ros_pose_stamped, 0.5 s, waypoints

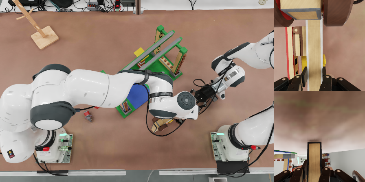R 182 -292 56, -50 77 -39, -84 -54 2, 32. L 108 -177 113, 3 -5 -100, -84 -55 0, 32. Camera -87 15 1036, 35 1 -94, -1 -100 -1
right_pose: {position: {x: 0.1817, y: -0.2917, z: 0.0555}, orientation: {x: -0.728, y: 0.404, z: 0.490, w: 0.258}}
right_gripper: {position: 0.0315}
left_pose: {position: {x: 0.1082, y: -0.1772, z: 0.1132}, orientation: {x: 0.880, y: -0.474, z: 0.027, w: 0.016}}
left_gripper: {position: 0.0315}

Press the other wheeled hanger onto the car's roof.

right_pose: {position: {x: 0.1778, y: -0.2857, z: 0.0515}, orientation: {x: -0.729, y: 0.402, z: 0.490, w: 0.258}}
right_gripper: {position: 0.0000}
left_pose: {position: {x: 0.1073, y: -0.1769, z: 0.1132}, orientation: {x: 0.880, y: -0.474, z: 0.033, w: 0.018}}
left_gripper: {position: 0.0000}
